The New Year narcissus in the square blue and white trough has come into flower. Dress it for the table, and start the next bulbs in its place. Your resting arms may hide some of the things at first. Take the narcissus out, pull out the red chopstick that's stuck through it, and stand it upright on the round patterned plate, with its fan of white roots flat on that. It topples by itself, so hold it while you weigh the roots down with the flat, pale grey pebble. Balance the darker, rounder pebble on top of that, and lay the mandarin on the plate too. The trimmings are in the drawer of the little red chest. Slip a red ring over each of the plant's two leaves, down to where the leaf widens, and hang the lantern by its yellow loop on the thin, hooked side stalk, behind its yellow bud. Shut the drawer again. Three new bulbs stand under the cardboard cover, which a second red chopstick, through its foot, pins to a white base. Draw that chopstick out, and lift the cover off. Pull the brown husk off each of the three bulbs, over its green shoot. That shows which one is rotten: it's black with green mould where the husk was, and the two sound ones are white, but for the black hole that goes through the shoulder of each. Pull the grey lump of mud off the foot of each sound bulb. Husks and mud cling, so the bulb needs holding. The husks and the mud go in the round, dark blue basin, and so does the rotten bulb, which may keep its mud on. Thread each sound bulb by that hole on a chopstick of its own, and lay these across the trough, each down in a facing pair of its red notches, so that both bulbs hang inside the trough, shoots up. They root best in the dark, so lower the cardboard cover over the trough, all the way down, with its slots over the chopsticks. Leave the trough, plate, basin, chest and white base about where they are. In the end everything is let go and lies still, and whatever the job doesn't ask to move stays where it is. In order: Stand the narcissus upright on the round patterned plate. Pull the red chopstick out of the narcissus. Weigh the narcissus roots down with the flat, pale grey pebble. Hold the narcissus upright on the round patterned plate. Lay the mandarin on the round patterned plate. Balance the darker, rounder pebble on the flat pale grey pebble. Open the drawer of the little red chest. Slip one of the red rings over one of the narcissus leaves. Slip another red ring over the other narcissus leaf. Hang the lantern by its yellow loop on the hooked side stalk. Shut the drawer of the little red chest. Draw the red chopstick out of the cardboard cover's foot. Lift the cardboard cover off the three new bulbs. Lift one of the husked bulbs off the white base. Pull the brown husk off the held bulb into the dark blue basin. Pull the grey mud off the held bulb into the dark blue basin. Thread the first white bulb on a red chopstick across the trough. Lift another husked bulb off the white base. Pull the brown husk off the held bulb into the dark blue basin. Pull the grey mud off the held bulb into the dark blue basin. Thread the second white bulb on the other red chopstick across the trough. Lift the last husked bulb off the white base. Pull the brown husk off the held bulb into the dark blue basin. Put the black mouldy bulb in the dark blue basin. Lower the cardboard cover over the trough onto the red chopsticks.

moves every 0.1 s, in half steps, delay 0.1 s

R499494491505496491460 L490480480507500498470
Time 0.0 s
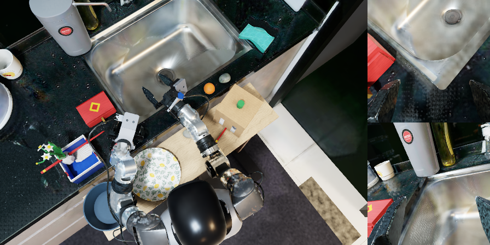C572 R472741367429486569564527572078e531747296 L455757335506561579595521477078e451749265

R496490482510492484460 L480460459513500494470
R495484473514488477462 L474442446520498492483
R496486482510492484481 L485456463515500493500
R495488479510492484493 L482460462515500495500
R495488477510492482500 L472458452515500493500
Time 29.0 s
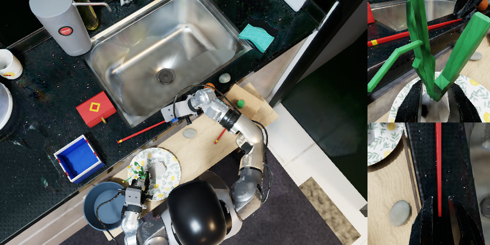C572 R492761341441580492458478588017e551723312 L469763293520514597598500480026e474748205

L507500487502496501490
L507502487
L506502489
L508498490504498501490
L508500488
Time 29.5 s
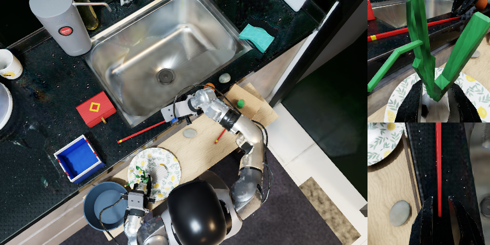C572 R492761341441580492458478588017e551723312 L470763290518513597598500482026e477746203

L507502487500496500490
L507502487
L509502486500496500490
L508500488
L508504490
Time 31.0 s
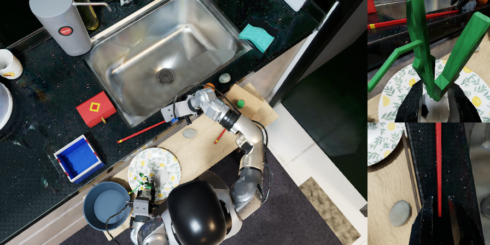C572 R492761341441580492458478588017e551723312 L472767286514513598599501486026e483744202

L503510499
L502512501
L503512499
L503512499
L500500500500500500490
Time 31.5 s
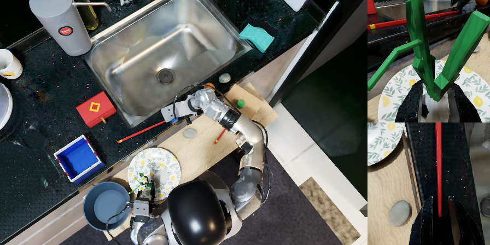C572 R492761341441580492458478588017e551723312 L472768286514511598599502486025e483745202

hold
hold
hold
R518472496500502500500
R535444491499506502500
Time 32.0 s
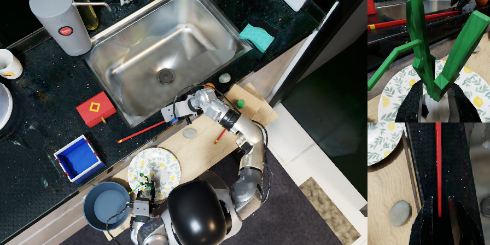C572 R493761341441581493458478588017e554723312 L472768287514511598599502486025e483745202

R546458472493516508500
R547490451487526512500
R535508453488522511500
R530512456489526513500
R532524458486532516500
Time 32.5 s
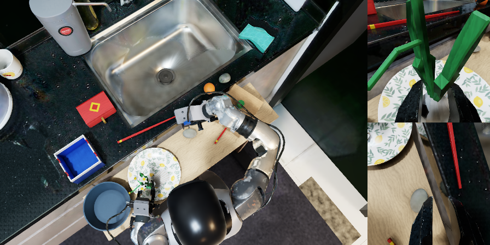C572 R503758334436577499475481595017e566725306 L472768287514511598599502486025e483745202

R537540462484538516538
R524542473485538518538
R519548490486536516524
R513548498487532514506
R509540503490526511500
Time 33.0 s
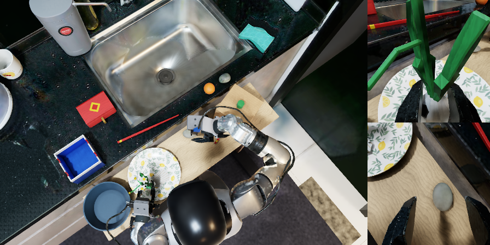C572 R509769328429570508504492600055e574733297 L472768287514511598599502486025e483745202

R508536507491522507500
R508532507494518506500
R506530506494514504500
R507526505495512502500
R507522505495510502500
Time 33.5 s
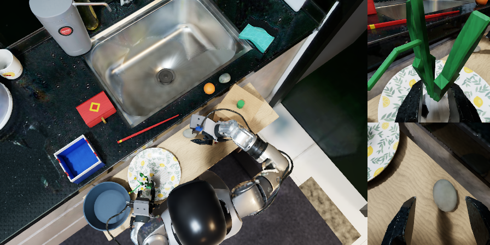C572 R509775330427567514517498598056e574739293 L472768287514511598599502486025e483745202

R508524501495508502500
R508522501495508502500
R506522500495508502500
R507518498496508501500
R507512498
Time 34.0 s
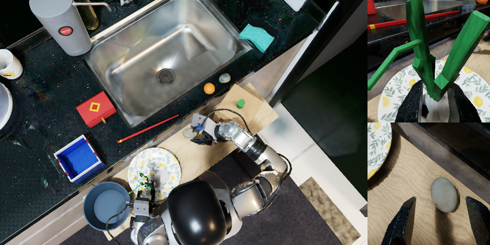C572 R509779330426566517523501597056e573740292 L472768287514511598599502486025e483745202

R506508496
R504508495
R505508493
R506508494
R506508494
R506508494
R506508496
R506506496
R506506496
R504506495
R506506496
R506506496
R504506495
R506506496
R506506496
R504506495
R506506496
R506506496
R504506495
R506506496
R506506496
R504506495
R506506496
R506506496
R506506496
R506506496
R506506496
R503504497
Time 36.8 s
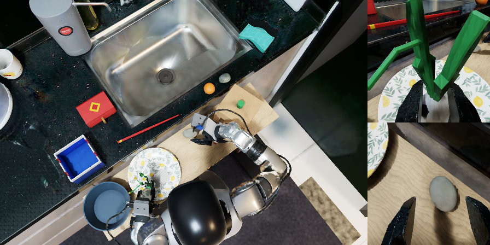C572 R510779331427566517524501597056e573741292 L472768287514511598599502486025e483745202

R503504497
R503504497
R501522503498490499500
R497536508498484499500
R497538509498482499500
R491530507500488500500
R490524505500492500500
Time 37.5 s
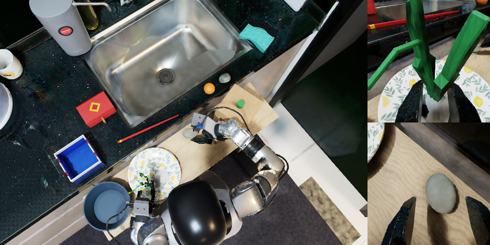C572 R509785333426566511517502599056e570742293 L472768287514511598599502486025e483745202

R487520502
R489516502
R489512500502496501500
R489512500
R489512500
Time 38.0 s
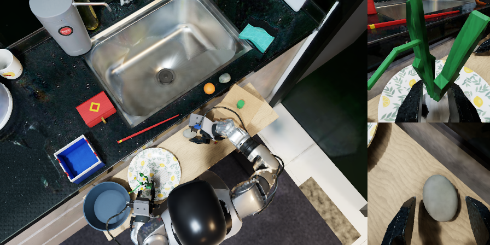C572 R507789333426566510515502599056e568743294 L472768287514511598599502486025e483745202

R487510500
R491504501
R494500500
R496498499
R496498499
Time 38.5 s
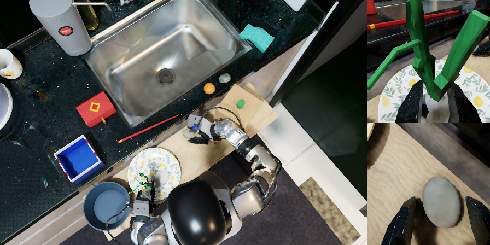C572 R506790333426566510515502599056e566744294 L472768287514511598599502486025e483745202

R496498501
R496498499
R496498499
R494496498
R496496499
R496496499
R494496498
R496498499
R496496499
R496496499
R496496499
R496496499
R496498499
R496498499
R496498499
R496496499
R496496499
R496498499
R496498499
R496498499
R496498499
R496498499
R496498499
R496496499
R497496501
R498498499
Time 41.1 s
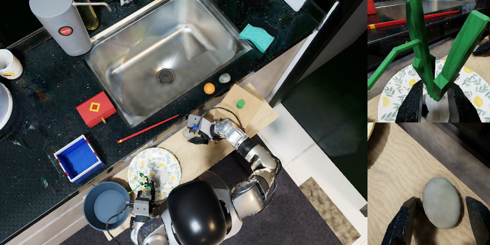C572 R506790333425566510514502599056e566744294 L472768287514511598599502486025e483745202

hold
hold
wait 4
R500500500500500500460
R500500500500500500460
R500500500500500500460
